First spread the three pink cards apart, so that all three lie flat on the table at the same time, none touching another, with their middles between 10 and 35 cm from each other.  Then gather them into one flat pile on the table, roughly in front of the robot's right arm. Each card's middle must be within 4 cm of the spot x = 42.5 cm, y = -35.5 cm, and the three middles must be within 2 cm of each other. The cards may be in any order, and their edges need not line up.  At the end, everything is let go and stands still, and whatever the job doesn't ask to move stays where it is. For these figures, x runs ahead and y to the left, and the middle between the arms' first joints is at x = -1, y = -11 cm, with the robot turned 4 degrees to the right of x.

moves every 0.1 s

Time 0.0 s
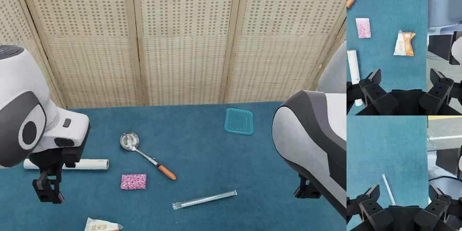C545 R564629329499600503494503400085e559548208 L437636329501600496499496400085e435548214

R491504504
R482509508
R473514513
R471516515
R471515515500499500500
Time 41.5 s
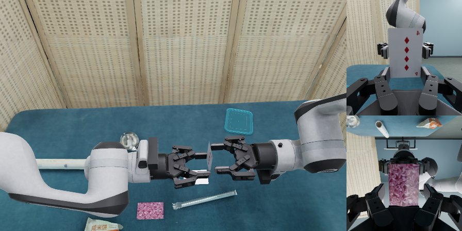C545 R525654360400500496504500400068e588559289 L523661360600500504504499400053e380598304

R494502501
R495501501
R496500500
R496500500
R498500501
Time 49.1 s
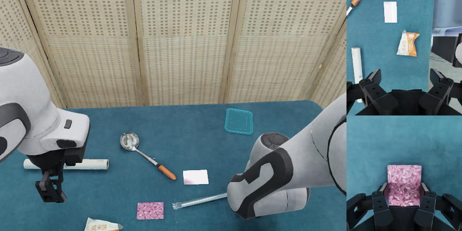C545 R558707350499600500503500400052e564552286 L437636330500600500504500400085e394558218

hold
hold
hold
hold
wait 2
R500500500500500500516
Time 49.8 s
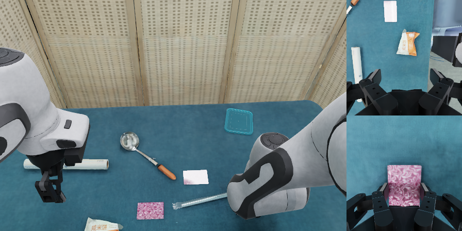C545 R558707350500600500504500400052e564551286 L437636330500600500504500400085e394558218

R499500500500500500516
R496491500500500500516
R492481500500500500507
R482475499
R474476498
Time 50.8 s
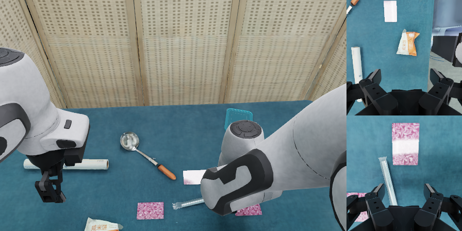C545 R536695350500600500504500400068e557547277 L437636330500600500504500400085e394558218

R466494499
R467496499
R467497499
R467499499
R466500499
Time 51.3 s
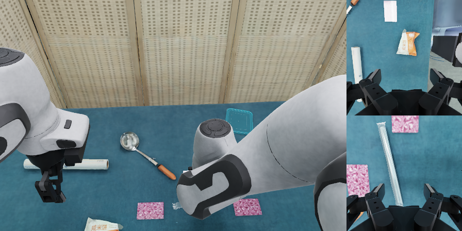C545 R519694349500600500504500400068e553547277 L437636330500600500504500400085e394558218

R467501500
R467501500
R467503500
R467503499
R467505500500501499500
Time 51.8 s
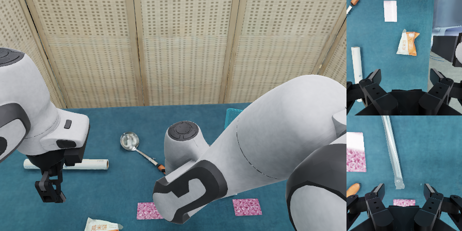C545 R501695348500600500503500400068e547550281 L437636330500600500504500400085e394558218

R468506500
R468508500
R469510500
R473511501
R477512501
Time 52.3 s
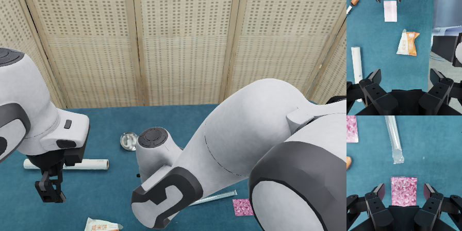C545 R486700347500600500503500400068e541555287 L437636330500600500504500400085e394558218

R485509501
R490508501
R492508501
R492508500
R493507501
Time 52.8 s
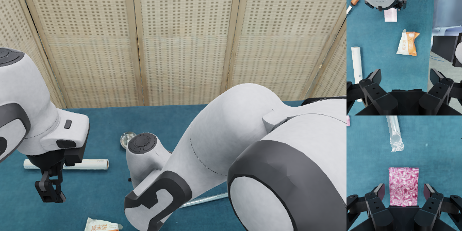C545 R480704347500600500503500400068e537559291 L437636330500600500504500400085e394558218

R497505501
R498506501
R498507500
R497505500
R499503500
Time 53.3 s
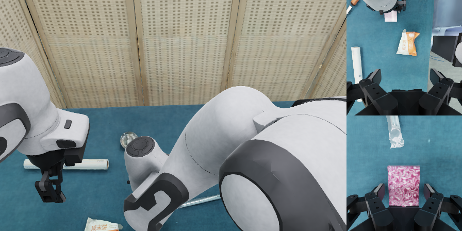C545 R479707347500600500503500400068e535561293 L437636330500600500504500400085e394558218

R500502500
hold
hold
hold
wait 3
R500500500500500500492
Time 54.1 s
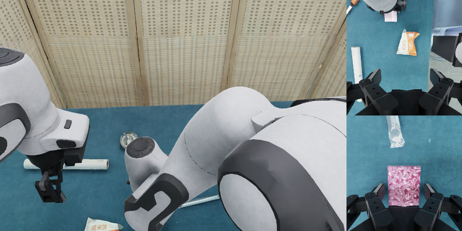C545 R479708347500600500503500400067e535561293 L437636330500600500504500400085e394558218

R500500501500500500492
R500500501500500500488
R500500501500500500494
R500501500499500500484
R499501500499500500489
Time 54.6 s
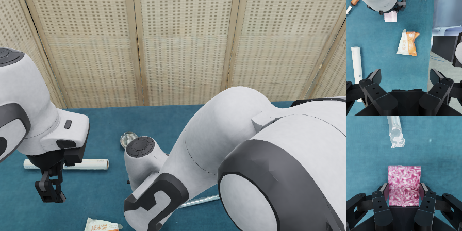C545 R479708348501600500503500400052e535561293 L437636330500600500504500400085e394558218

R499501500499500501490
R499501500500500501490
R500501499500500501490
R500501499
hold
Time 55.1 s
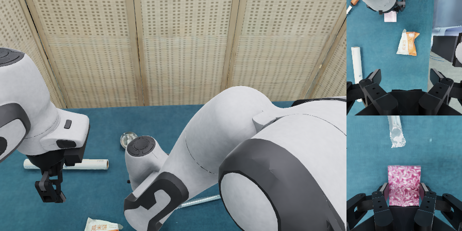C545 R479708348500600500503500400052e536561293 L437636330500600500504500400085e394558218

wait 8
R504492499
R507482499
R518475500
R525473500
R531481499
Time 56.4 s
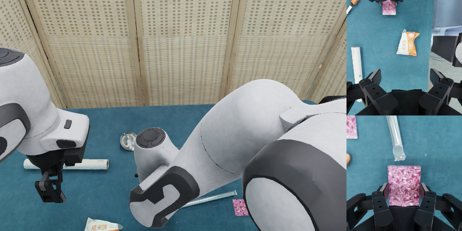C545 R487700348500600500503500400052e541555288 L437636330500600500504500400085e394558218

R532485499
R532487500
R532488500
R533491500
R533492500
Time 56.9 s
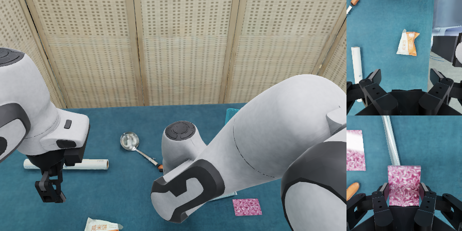C545 R504695348500600500503500400052e548550282 L437636330500600500504500400085e394558218

R533493500
R533493500
R534495500
R535496500
R534498500
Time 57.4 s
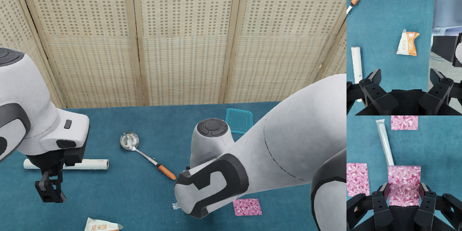C545 R521694349500600499503499400052e553547277 L437636330500600500504500400085e394558218

R533498500
R533499501
R534500501
R534502500
R533503500
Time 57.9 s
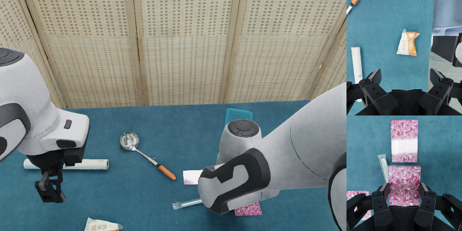C545 R539695349500600499503499400052e557547277 L437636330500600500504500400085e394558218

R533504501
R533506501
R529510501
R523511501
R515508502
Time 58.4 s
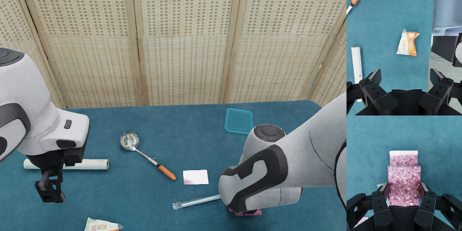C545 R553700350499600500503500400052e561548280 L437636330500600500504500400085e394558218

R512506502
R510506502
R509507502
R507506502
R505505502
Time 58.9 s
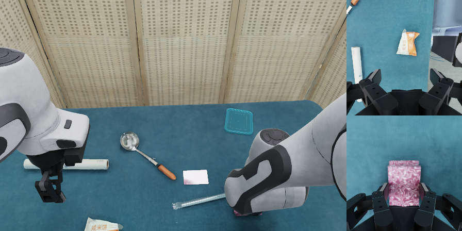C545 R557704350499600500503500400052e563550284 L437636330500600500504500400085e394558218

R504505501
R503506502
R503504502
R502502502
R501501502
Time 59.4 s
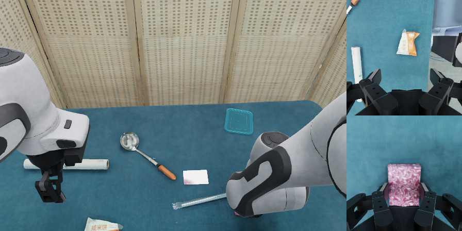C545 R558706350499600500503500400052e564551286 L437636330500600500504500400085e394558218

hold
hold
R501499501
R501498501
hold
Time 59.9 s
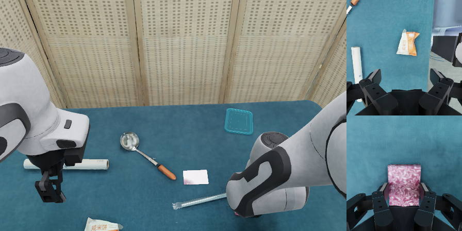C545 R558707350499600500503500400052e564552286 L437636330500600500504500400085e394558218

hold
hold
hold
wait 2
R500500500500500500516
R499500500500500500516
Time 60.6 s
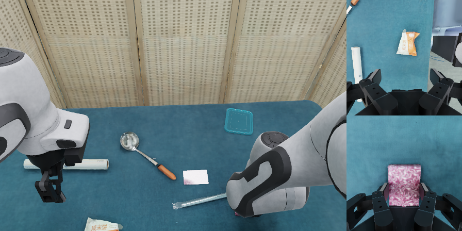C545 R558706350500600500503500400053e563551285 L437636330500600500504500400085e394558218

R497490502500500500515
R495480503500500500513
R488473509
R482475512
R476484517
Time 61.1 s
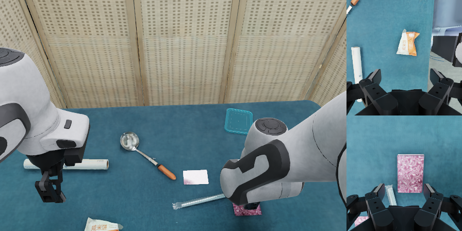C545 R553696354500600500503500400068e561548279 L437636330500600500504500400085e394558218

R474488519
R472492520
R472495521
R472500521
R473502522
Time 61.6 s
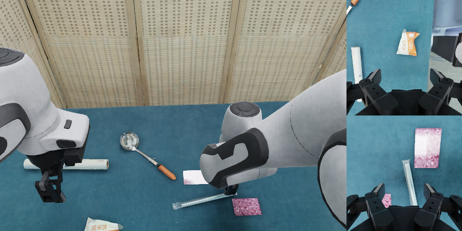C545 R538693364500600500503500400068e558550283 L437636330500600500504500400085e394558218

R473505522
R472506522
R473510521
R474512520
R478516518
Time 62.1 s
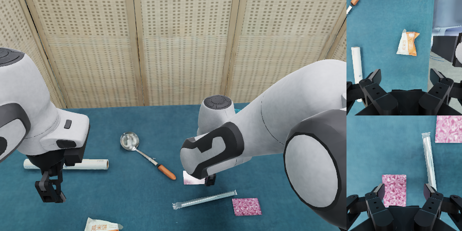C545 R524697373500600500503500400068e554556292 L437636330500600500504500400085e394558218

R483516515
R488513511
R492511508
R494511506
R495512505
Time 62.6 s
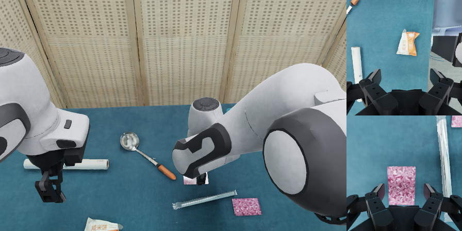C545 R519703377500600500503500400068e551561298 L437636330500600500504500400085e394558218

R496510505
R497507504
R498507502
R498509502
R499508502
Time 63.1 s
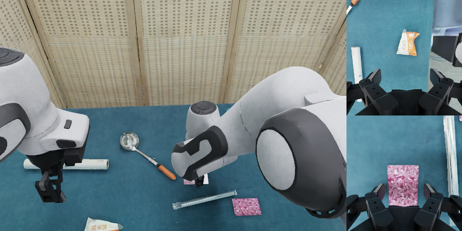C545 R518706378500600500503500400068e550563301 L437636330500600500504500400085e394558218

R499506502
R499504502
R499503501
R499503502
R499502501
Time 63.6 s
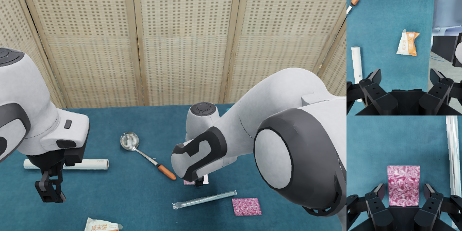C545 R518708378500600500503500400068e550564302 L437636330500600500504500400085e394558218

R499502501
hold
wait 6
R500501501
hold
R500501501500500500495
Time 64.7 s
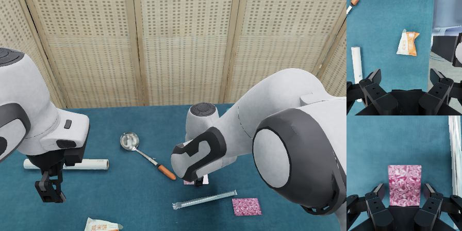C545 R518708378500600500503500400068e550565302 L437636330500600500504500400085e394558218

R500500500500500500495
R500500500500500500494
hold
R500500500500500500492
R500500500500500500494
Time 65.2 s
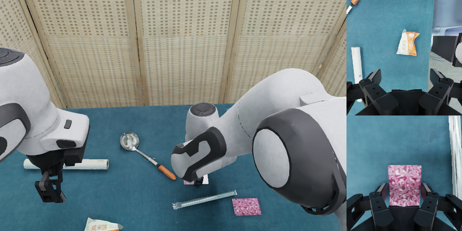C545 R518708378500600500503500400056e550565302 L437636330500600500504500400085e394558218

R499500500500500500484
R500501501500500500488
R500501500500500500490
R500501500500500500490
R500501500500500500490
hold
R502491498
R504481497
R512471491
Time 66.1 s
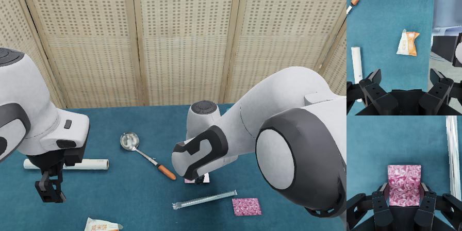C545 R519704378500600500503500400052e551562300 L437636330500600500504500400085e394558218

R517469484
R522477479
R524483478
R525487479
R525488478
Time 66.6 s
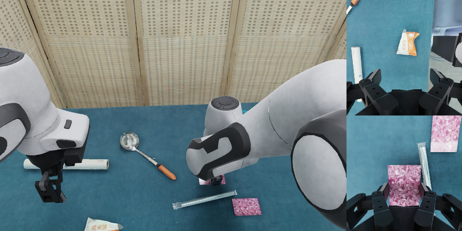C545 R532695370500600500503500400052e556553289 L437636330500600500504500400085e394558218

R525491477
R525494477
R527497477
R527500478
R527503478
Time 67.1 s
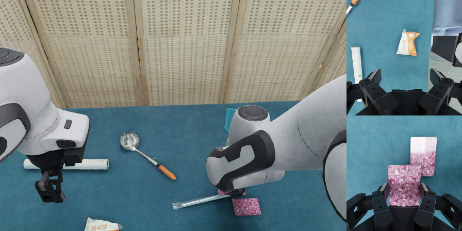C545 R546694359500600500503500400052e559549281 L437636330500600500504500400085e394558218

R526505479
R522509481
R518510485
R511509489
R508509493
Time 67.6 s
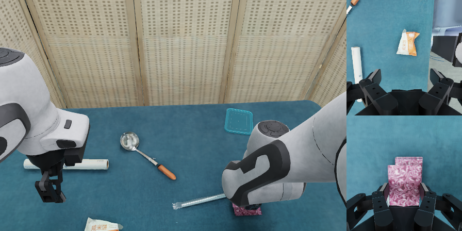C545 R555699352499600500503500400052e562548281 L437636330500600500504500400085e394558218

R506509495
R505509496
R505507497
R503505497
R502505498
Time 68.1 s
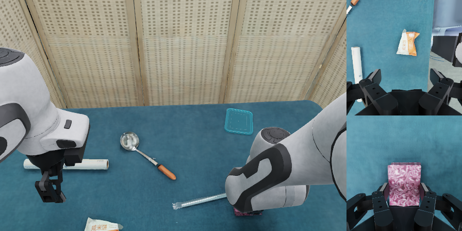C545 R558704351499600500503500400052e563550284 L437636330500600500504500400085e394558218

R501506498
R501505499
R500503500
R500502500
hold
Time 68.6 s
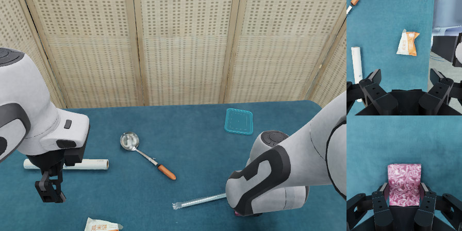C545 R558706350499600500503500400052e563551286 L437636330500600500504500400085e394558218

hold
hold
hold
hold
hold
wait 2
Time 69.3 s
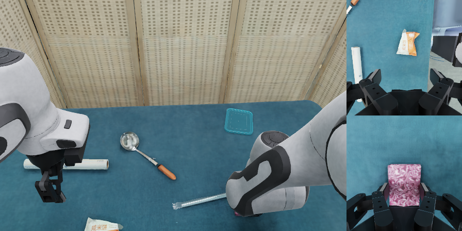C545 R558706350499600500503500400052e563551286 L437636330500600500504500400085e394558218

hold
hold
R500500500500500500516
R500500500500500500516
R500490500500500500516
R500480500500500500507
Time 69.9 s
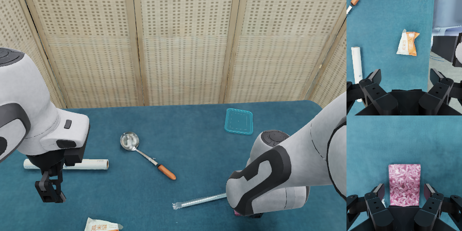C545 R558704350500600500503500400068e563550283 L437636330500600500504500400085e394558218

R499464500500500500516
R499457499500500500516
R499455498500500500516
R499458498499500501508
R499468499
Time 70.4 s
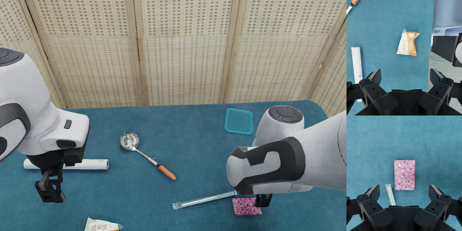C545 R558684350501600500503500400084e560543265 L437636330500600500504500400085e394558218

R500476500
R500490500
R499498500
R499502501
R499501501
hold
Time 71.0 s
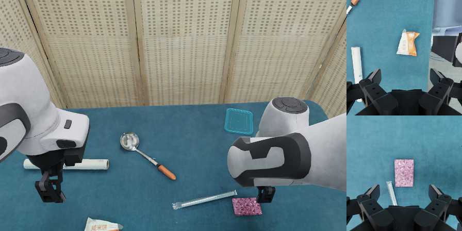C545 R558678350500600500503500400084e559541260 L437636330500600500504500400085e394558218

hold
hold
hold
hold
hold
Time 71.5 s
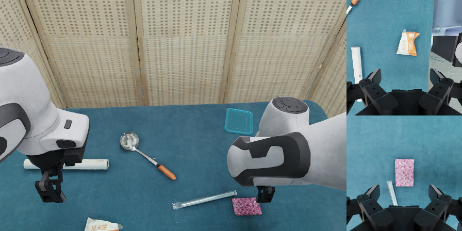C545 R558678350500600500503500400084e559541260 L437636330500600500504500400085e394558218

hold
hold
hold
hold
hold
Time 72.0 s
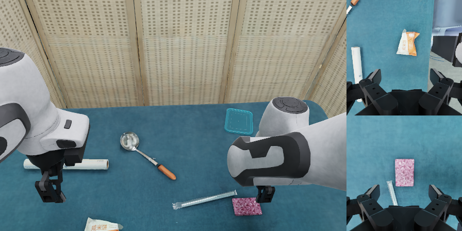C545 R558678350500600500503500400084e559541260 L437636330500600500504500400085e394558218

hold
hold
hold
hold
hold
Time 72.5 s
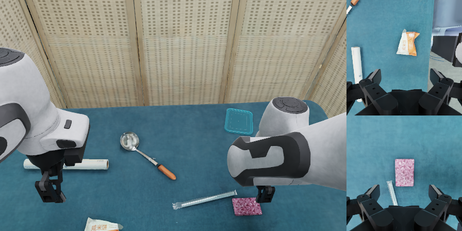C545 R558678350500600500503500400084e559541260 L437636330500600500504500400085e394558218

done
